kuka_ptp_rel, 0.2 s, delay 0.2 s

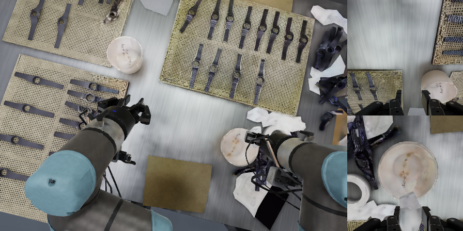R joints 84 -88 114 -127 -92 13, 487 -63 174, 20 0 -98, 3 100 0, 37. L joints 62 -101 130 -153 -86 -7, 511 338 224, 56 -3 -83, 4 100 -1, 36. Camera 443 226 708, 10 -2 -99, 20 -98 4

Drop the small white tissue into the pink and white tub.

R: PTP_REL {A1 -0.07, A2 0.09, A3 -0.16, A4 0.06, A5 0.02, A6 -0.08}
R: GRIP(0.0)
